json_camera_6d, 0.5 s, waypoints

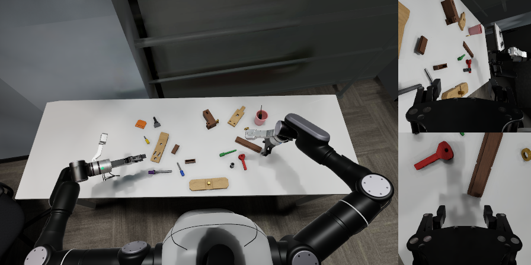R 323 74 1099, -9 33 94, 21 -92 34, 53. L -260 116 1009, 87 -17 46, 40 -28 -87, 65. Camera 1159, -2 -43 -90
{"right": {"position": [0.323, 0.074, 1.099], "rotation": [-0.973, -0.231, -0.013, 0.212, -0.915, 0.342], "gripper": 0.053}, "left": {"position": [-0.260, 0.116, 1.009], "rotation": [-0.279, -0.944, 0.176, 0.401, -0.281, -0.872], "gripper": 0.065}}

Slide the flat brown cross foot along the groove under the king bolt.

{"right": {"position": [0.326, 0.075, 1.185], "rotation": [-0.879, -0.423, 0.219, 0.476, -0.795, 0.376], "gripper": 0.054}, "left": {"position": [-0.260, 0.116, 1.008], "rotation": [-0.279, -0.944, 0.176, 0.402, -0.281, -0.871], "gripper": 0.066}}
